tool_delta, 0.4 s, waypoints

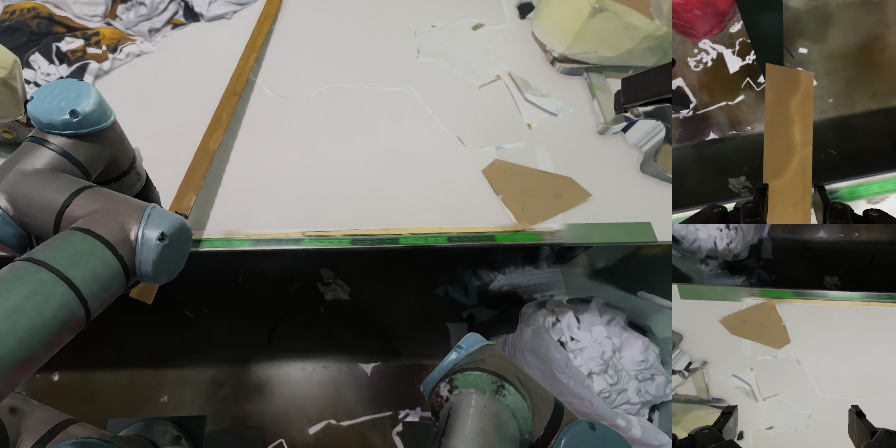R 353 341 307, -1 87 49, -100 2 -5, 88. L -295 666 273, -1 99 -11, -98 1 17, 39. Camera 778, 1 91 42, 100 -1 0

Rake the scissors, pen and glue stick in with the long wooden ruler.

L336505497500494503461
